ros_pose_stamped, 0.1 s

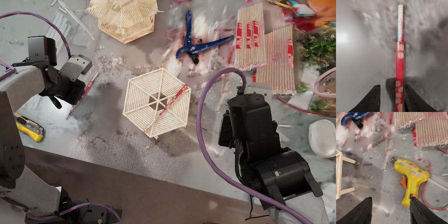R 268 -149 215, 62 0 -78, 0 -100 0, 36. L 341 293 30, 27 -11 -96, -33 -94 1, 22. Camera 57 -20 835, 31 5 -95, 15 -99 0
right_pose: {position: {x: 0.2681, y: -0.1491, z: 0.2146}, orientation: {x: -0.944, y: -0.002, z: -0.330, w: 0.001}}
right_gripper: {position: 0.0359}
left_pose: {position: {x: 0.3405, y: 0.2935, z: 0.0304}, orientation: {x: 0.975, y: -0.166, z: 0.143, w: 0.030}}
left_gripper: {position: 0.0221}

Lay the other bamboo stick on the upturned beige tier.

right_pose: {position: {x: 0.2680, y: -0.1489, z: 0.2148}, orientation: {x: -0.944, y: -0.002, z: -0.330, w: 0.001}}
right_gripper: {position: 0.0361}
left_pose: {position: {x: 0.3377, y: 0.2895, z: 0.0156}, orientation: {x: 0.975, y: -0.171, z: 0.142, w: 0.030}}
left_gripper: {position: 0.0224}
